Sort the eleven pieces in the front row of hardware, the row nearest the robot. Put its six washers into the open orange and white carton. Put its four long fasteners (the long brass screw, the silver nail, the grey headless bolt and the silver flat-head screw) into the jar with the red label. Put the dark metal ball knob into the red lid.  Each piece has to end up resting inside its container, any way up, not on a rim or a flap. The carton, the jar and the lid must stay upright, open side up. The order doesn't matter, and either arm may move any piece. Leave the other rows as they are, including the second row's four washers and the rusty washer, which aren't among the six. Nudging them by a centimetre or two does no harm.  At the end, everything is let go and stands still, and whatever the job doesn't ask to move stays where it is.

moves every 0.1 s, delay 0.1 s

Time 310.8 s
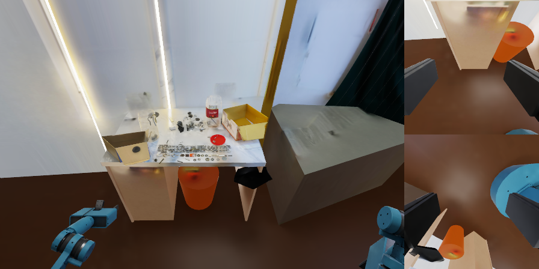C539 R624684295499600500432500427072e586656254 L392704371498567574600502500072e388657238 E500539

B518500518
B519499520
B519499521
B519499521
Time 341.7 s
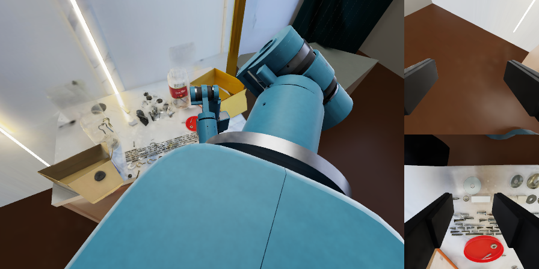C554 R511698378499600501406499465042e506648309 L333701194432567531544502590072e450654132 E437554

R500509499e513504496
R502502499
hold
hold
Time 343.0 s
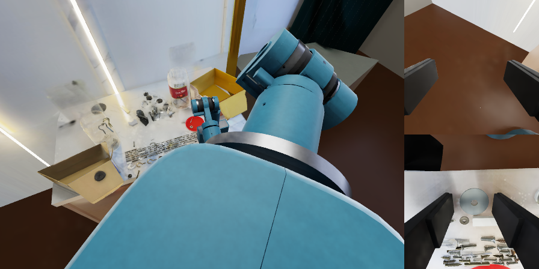C554 R512710378499600500406499465042e515650305 L333701193432567531544502590072e450654132 E437554

hold
hold
R500500500501500499482
R499500500501500499482
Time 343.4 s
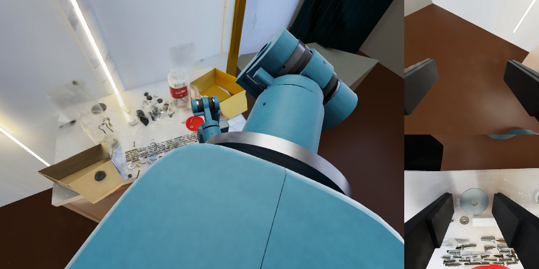C554 R512710378499600500406499466037e515650305 L333701194432567531544502590072e450654132 E437554

R499500499500500500491
R500500500500501500495
R500500500500500500495
R500500500500500500495
R500500500500500500505
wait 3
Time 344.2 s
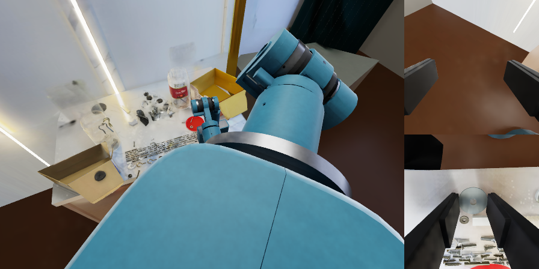C554 R512710378499600500406499466029e514650306 L333701194432567531544502590072e450654132 E437554

R500487501
R500475502
R502460521502497500500
R504450537503495500500e500501551
R506449551504494501500e503499565
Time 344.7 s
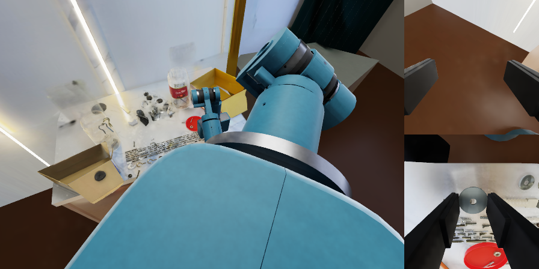C554 R513698382499600500407499462029e513650314 L333701194432567531544502590072e450654132 E437554

R508451557504492501500
R509455561504492500500
R509459563504492500500
R511468567504492500500
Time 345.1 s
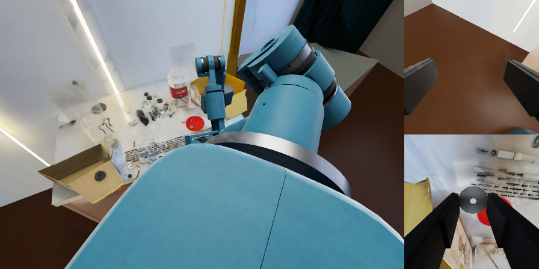C554 R516679406498600504413500451029e514647342 L333701194432567531544502590072e450654132 E437554

R511475571505491500500
R511489572505490500500
R512500572504491500500
R512514568503491500500e515480537
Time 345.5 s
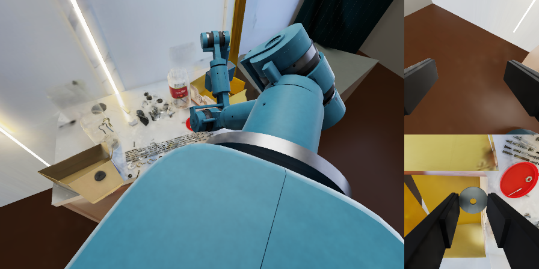C554 R519672435496599510421503438029e519638366 L333701194432567531544502590072e450654132 E437554

R511524566504491500500e515480532
R507540552503494499500
R505553540502496499500
R501554523
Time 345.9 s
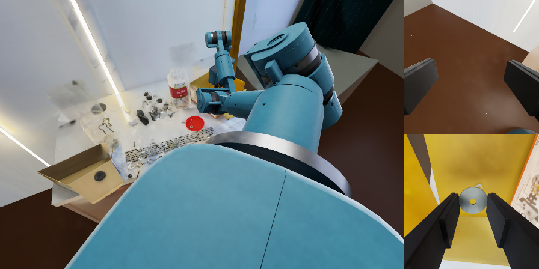C554 R522685461494599514429506430029e525632378 L333701194432567531544502590072e450654132 E437554

R500548510
R499535504
R500523502
R500510502
